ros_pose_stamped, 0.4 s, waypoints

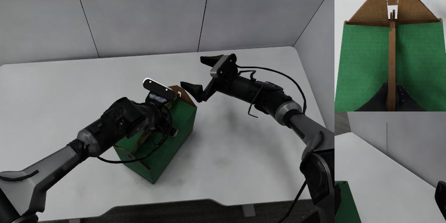R 448 -116 221, 60 76 -26, 79 -62 0, 98. L 326 -13 185, 39 -31 -87, -62 -79 0, 5. Camera 12 -15 845, 45 -2 -89, -5 -100 0
right_pose: {position: {x: 0.4481, y: -0.1158, z: 0.2207}, orientation: {x: -0.713, y: -0.347, z: -0.547, w: 0.267}}
right_gripper: {position: 0.0983}
left_pose: {position: {x: 0.3260, y: -0.0125, z: 0.1848}, orientation: {x: 0.913, y: -0.316, z: 0.244, w: 0.084}}
left_gripper: {position: 0.0052}

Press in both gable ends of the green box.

right_pose: {position: {x: 0.4318, y: -0.1039, z: 0.2182}, orientation: {x: -0.715, y: -0.344, z: -0.546, w: 0.267}}
right_gripper: {position: 0.0996}
left_pose: {position: {x: 0.3259, y: -0.0125, z: 0.1848}, orientation: {x: 0.913, y: -0.315, z: 0.244, w: 0.084}}
left_gripper: {position: 0.0000}
